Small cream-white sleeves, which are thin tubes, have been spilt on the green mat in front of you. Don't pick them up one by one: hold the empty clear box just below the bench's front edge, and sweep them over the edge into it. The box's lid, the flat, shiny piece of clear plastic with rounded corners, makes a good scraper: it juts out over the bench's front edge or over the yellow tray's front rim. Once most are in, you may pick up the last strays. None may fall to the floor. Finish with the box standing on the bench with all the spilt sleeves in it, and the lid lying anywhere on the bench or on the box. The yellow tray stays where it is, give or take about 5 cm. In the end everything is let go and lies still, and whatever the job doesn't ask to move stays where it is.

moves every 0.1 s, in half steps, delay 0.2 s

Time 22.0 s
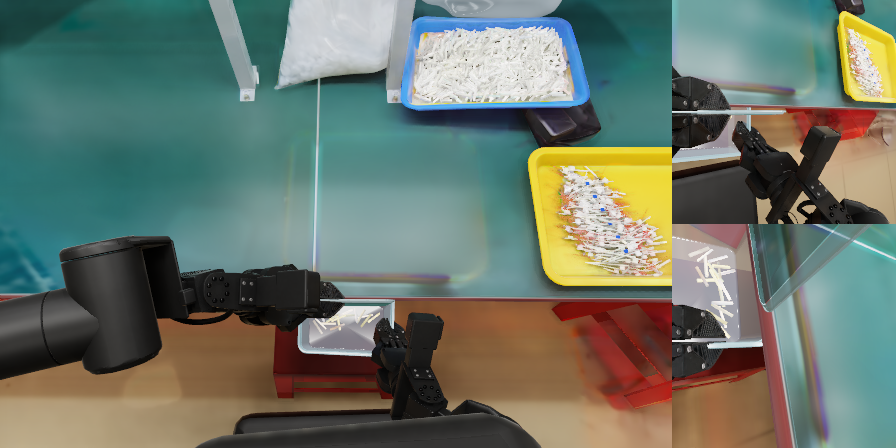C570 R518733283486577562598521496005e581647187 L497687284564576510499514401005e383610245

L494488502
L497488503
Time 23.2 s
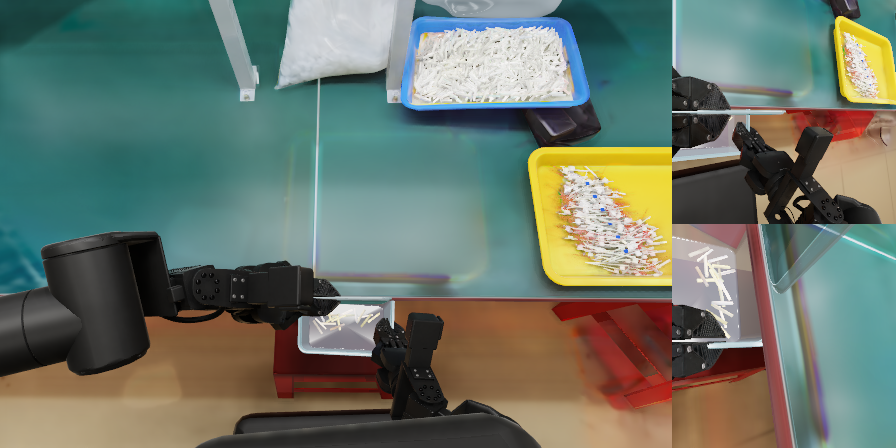C570 R518733283486577562598521496005e581647187 L495682284564576510499514401005e382608244

hold
hold
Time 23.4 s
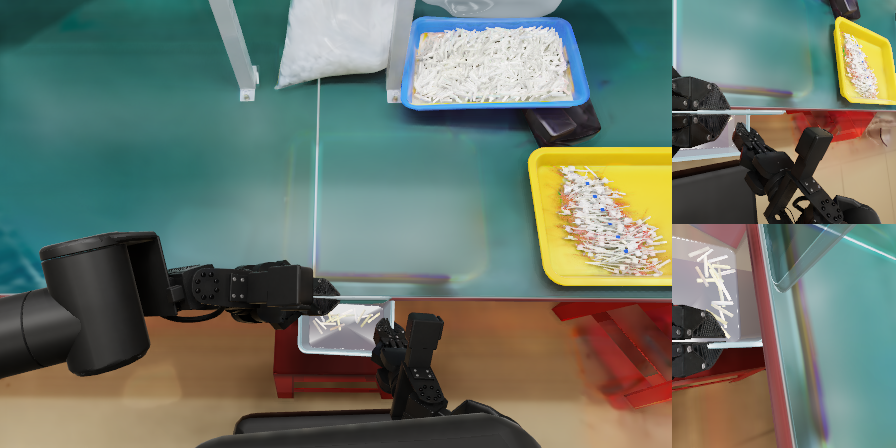C570 R518733283486577562598521496005e581647187 L495682284564576510500514401005e382608243

R502500490 L488502502507500502496
R503500482 L481504502514500502496
R505500458 L460510499528500500496
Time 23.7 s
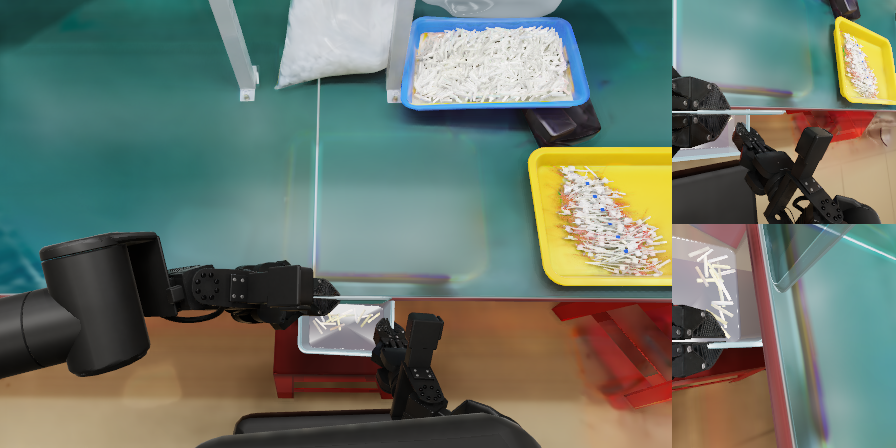C570 R518733283486577563598521496005e581647187 L495682284564576511500515401005e381608243

R506500441 L441514496541500500496
R512466442 L423526487548500500496
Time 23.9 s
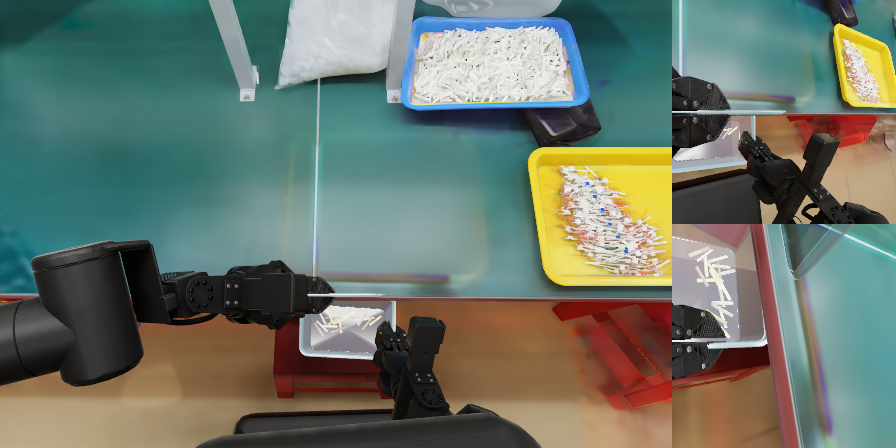C570 R519732280486577563598521495005e582646185 L493682286564575518500523403005e379607240

R518430455 L419530486553502499496
R522400482 L412542483552500501496
